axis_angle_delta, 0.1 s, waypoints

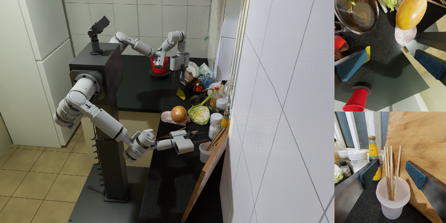R 598 -104 171, 92 39 -1, 39 -92 1, 57. L 410 421 260, -7 -2 -100, -64 -77 6, 94. Camera 514 -1314 1165, -9 82 -56, 99 10 0

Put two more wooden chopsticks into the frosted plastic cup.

right position: -1.8 -2.2 2.0; rotation: -0.29 0.91 -0.30 9.9; gripper: 7.7
left position: 0.2 -0.2 0.0
